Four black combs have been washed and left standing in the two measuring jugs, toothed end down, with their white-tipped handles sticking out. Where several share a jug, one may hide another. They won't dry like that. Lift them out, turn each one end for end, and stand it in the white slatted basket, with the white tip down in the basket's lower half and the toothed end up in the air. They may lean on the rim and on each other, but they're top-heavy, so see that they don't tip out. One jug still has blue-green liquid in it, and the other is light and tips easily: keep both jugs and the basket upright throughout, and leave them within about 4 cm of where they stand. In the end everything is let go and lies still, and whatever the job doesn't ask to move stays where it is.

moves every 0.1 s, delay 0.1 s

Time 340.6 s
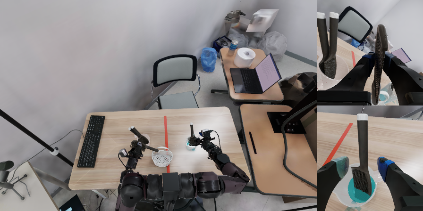C555 R558778388464544582593512534041e593731298 L466760366528490596564428474009e455750264

hold
L504507499
L508512498
L516526496500501499492
L523534496
L527541496e508508514
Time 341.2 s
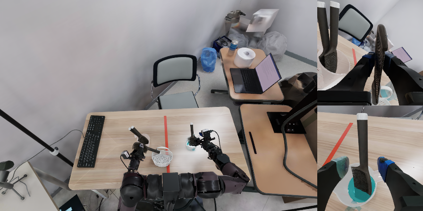C555 R558779388464544582593512534041e593731298 L470767365528490596565429473009e457751265

L528540498e505509518
L526537498
L521532499
L515521499
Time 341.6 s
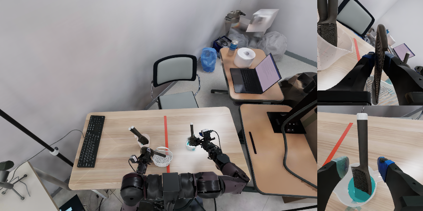C555 R558779388464544582593512534041e593731298 L479782364528490596564428474009e460754270

L510512500e495502512
L505505501501501500524e489500510
L503503500500502501524
L499501501500500501518
